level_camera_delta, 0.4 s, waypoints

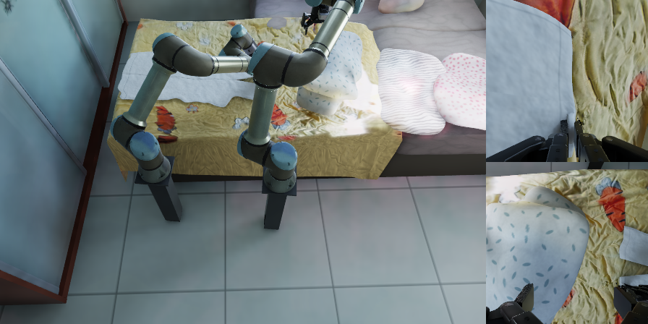R 342 1083 1372, 0 100 0, -100 0 -4, 88. L 131 1410 1489, 52 85 7, 84 -53 12, 9. Camera 2011, 0 85 52, 100 0 0

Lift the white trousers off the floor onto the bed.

R500500500500500500500 L502505500500500500491
